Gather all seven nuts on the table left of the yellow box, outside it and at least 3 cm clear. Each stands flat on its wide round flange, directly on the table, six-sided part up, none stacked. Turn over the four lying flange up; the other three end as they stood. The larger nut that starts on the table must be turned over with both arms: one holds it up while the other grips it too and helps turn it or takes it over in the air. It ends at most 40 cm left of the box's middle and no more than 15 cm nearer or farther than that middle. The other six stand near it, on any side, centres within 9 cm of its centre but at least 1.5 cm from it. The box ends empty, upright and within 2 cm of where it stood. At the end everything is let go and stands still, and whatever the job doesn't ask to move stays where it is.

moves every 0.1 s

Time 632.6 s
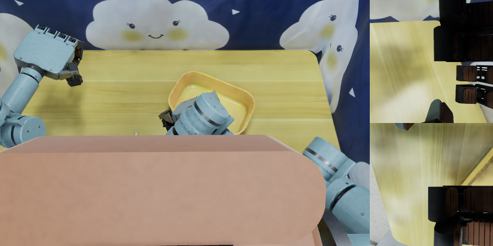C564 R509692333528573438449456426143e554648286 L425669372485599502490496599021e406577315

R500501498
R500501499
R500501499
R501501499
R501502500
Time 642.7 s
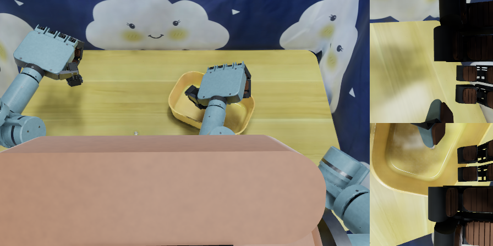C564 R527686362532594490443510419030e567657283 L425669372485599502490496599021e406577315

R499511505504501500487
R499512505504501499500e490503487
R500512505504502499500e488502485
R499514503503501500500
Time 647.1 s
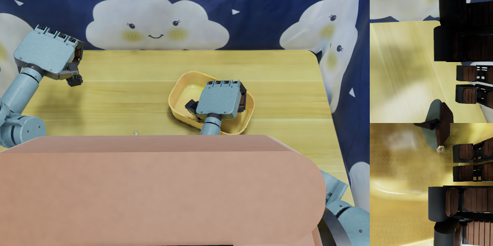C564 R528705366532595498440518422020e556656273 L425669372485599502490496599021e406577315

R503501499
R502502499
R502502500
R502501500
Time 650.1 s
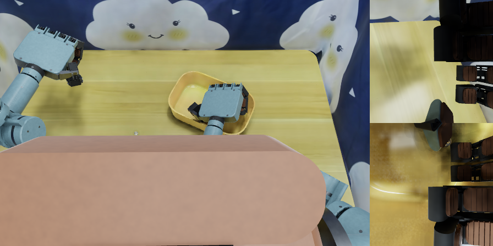C564 R530709365532595498440518422013e556657273 L425669372485599502490496599021e406577315

hold
R500502500500500500495
R500502500500500500495
hold
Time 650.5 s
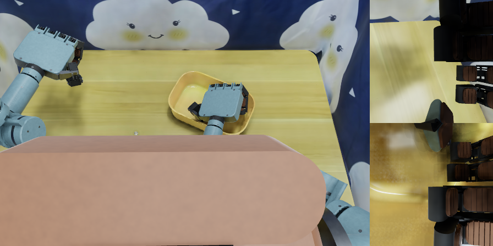C564 R530709366532595498440519422008e555656273 L425669372485599502490496599021e406577315

hold
R500498500
R500496500
R500496500
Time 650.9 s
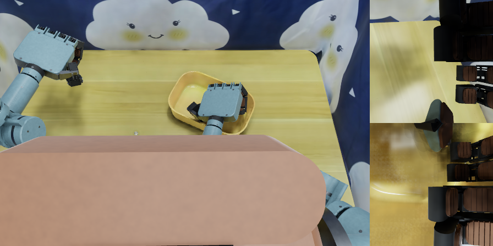C564 R529708365532595498441518422008e556657273 L425669372485599502490496599021e406577315

R500496500
hold
hold
hold
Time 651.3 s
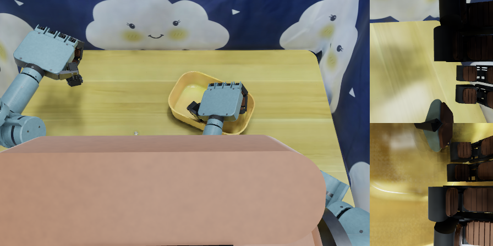C564 R529707365532595498441518422008e557657273 L425669372485599502490496599021e406577315

hold
R500499500
R500498500
R500495500
R500493500
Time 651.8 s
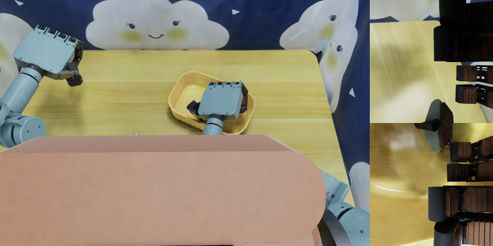C564 R529706365532595498441518421008e557658273 L425669372485599502490496599021e406577315

R500492500
R500491500
R500490500
R500490500
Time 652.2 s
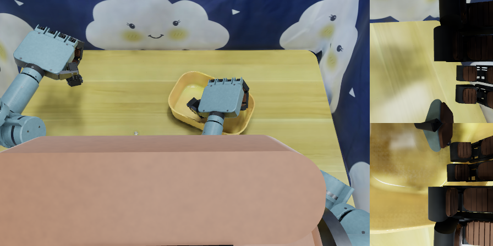C564 R529702365532595498441518421008e559658272 L425669372485599502490496599021e406577315

R500489500
R500488500
R500487500
R500486500
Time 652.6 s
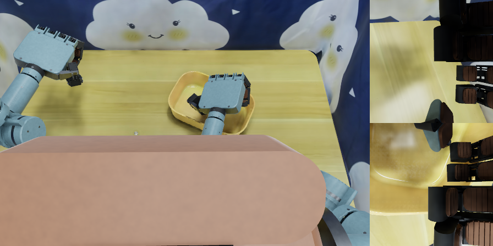C564 R529696365532595498441519421008e560659272 L425669372485599502490496599021e406577315

R497485500
R494484500500498500500
R489484501499496500500
R485486501499496501500
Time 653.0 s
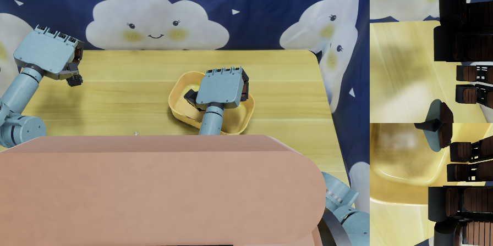C564 R527691365533594498443518420008e561660271 L425669372485599502490496599021e406577315

R485491501500496501500
R486496501500496501500
R487498501499496501500
R491498500
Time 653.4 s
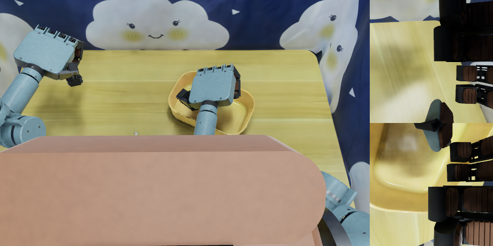C564 R521689365532595499448516416008e559659272 L425669372485599502490496599021e406577315

R491498501500497500500
R488499502500496501500
R487499502500496501500
R487499503499495501500
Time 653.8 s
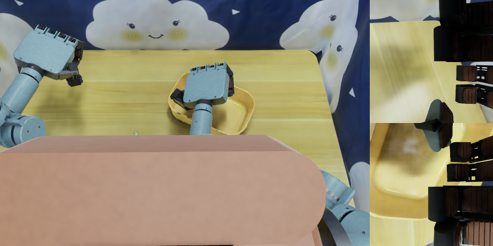C564 R515688366531595500453515413008e559658272 L425669372485599502490496599021e406577315

R487499503499495502500e503499508
R489499503500496502500e504499508
R490498504501496501500
R488499504500495502500
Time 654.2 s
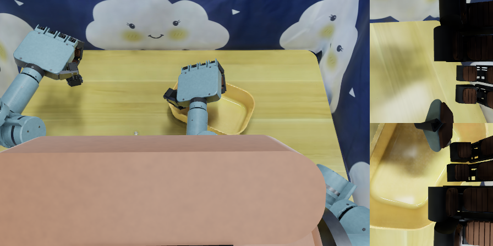C564 R510688367528596502459514410008e559658275 L425669372485599502490496599021e406577315

R490500503500496501500
R491500503501496501500
R488500504500494502500
R492500503500496501500
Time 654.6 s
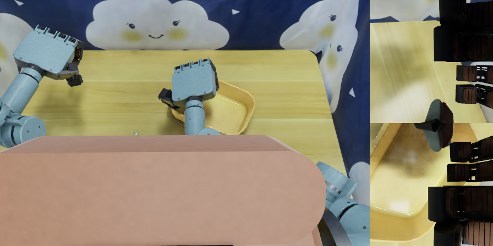C564 R505688368525597503466512407008e560657276 L425669372485599502490496599021e406577315

R494500503501497501500
R490500503500495502500
R492500503500496501500
R494500503501497501500
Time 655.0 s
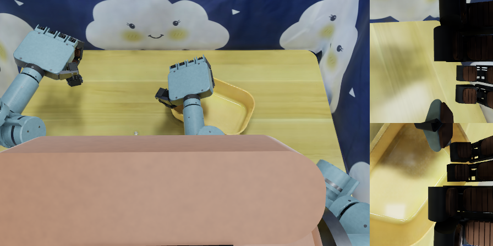C564 R501688369523597505471512405008e560657277 L425669372485599502490496599021e406577315

R493500502501496502500
R493500502500496501500
R497500502
R497499502500498501500
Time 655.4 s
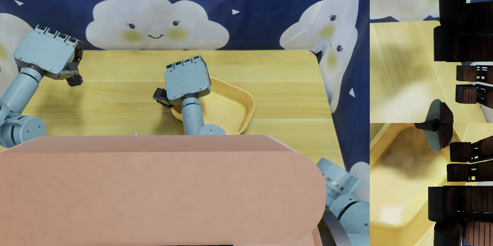C564 R498689370521598507476512404008e561657278 L425669372485599502490496599021e406577315

R495500501501497501500
R495501501501497501500
R495500502
R498500502500499500500
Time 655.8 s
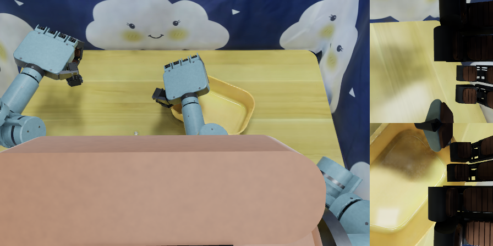C564 R497689371519598508479512403008e562657279 L425669372485599502490496599021e406577315

R497500501500498500500e504500504
R497499501500497501500
R497499501
R497500501501499500500
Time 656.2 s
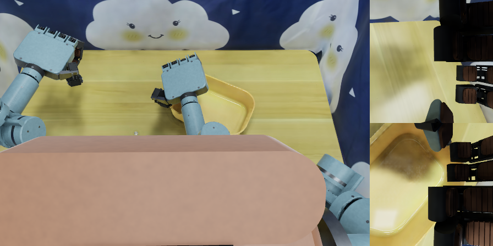C564 R495689371518598509482512402008e563657280 L425669372485599502490496599021e406577315

R497500501501498500500
R498500500
R498499500500499501500
R497499501
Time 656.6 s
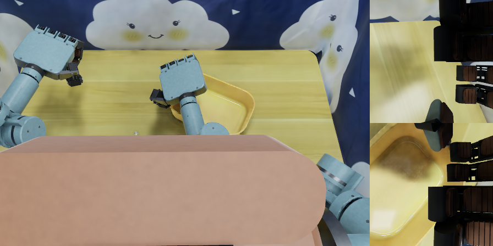C564 R494689371517598510484512402008e563657280 L425669372485599502490496599021e406577315

R498500501500498500500
R498500500
R498500501501499500500
R498499501
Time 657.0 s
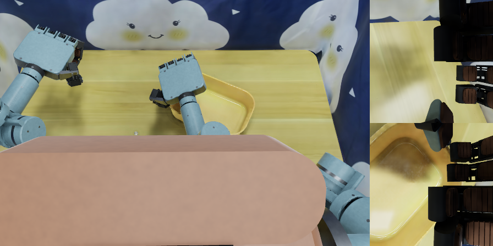C564 R493689371517598510486513402008e564657281 L425669372485599502490496599021e406577315

R498499500500499500500
R498500500500498501500
R498500501
hold
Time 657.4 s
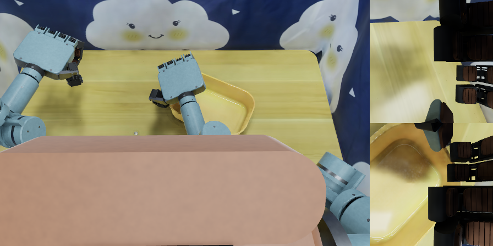C564 R492689371516598511487513402008e564657281 L425669372485599502490496599021e406577315

hold
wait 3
R499499500500499500500
R498498500
R497496501498500499500
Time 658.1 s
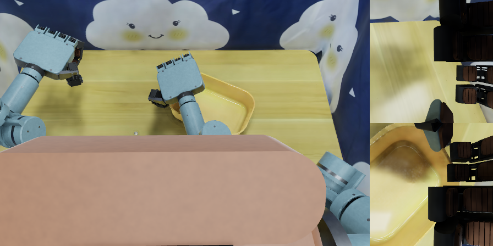C564 R492689371516598510488512401008e564657281 L425669372485599502490496599021e406577315

R496495501496500498500
R494493501496499499500
R494493501496499499500
R493493502496500499500
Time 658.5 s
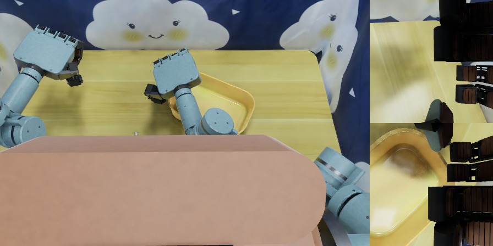C564 R490687372519598505489507401008e562655283 L425669372485599502490496599021e406577315

R493492502496500499500
R491492502496499499500
R489492502496499500500
R488494502497499501500
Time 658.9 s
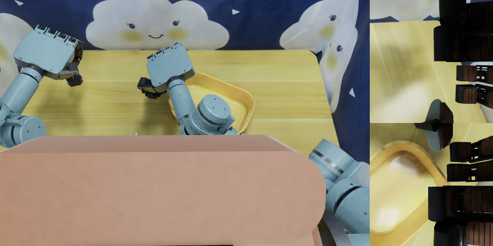C564 R486684373521598499490501401008e558650286 L425669372485599502490496599021e406577315

R487496502498498501500
R490497501
R490499500501497502500
R487502499502496503500
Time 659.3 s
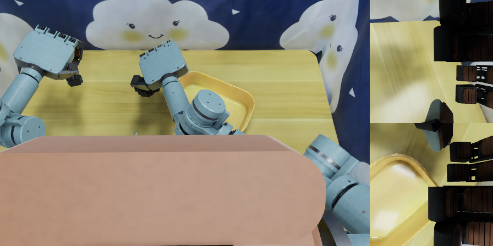C564 R481683373518598499493500400008e555648287 L425669372485599502490496599021e406577315

R493502500
R495502499502497501500
R491503498503496503500
R492504498503496502500
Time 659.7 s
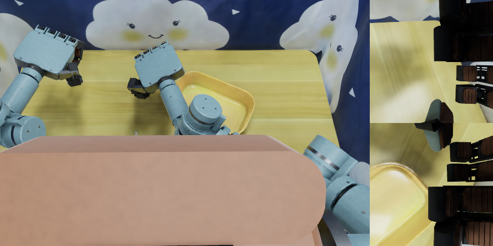C564 R477683372514599503498504400008e555648287 L425669372485599502490496599021e406577315

R494505497503495501500
R494504496503495501500
R495504496504495500500
R494504496504495500500
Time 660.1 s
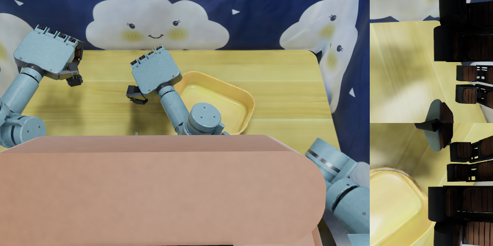C564 R474685371512599510505509401008e557650286 L425669372485599502490496599021e406577315

R495504496503495500500
R496503495503494500500
R496504494503494500500
R496504493503493499500
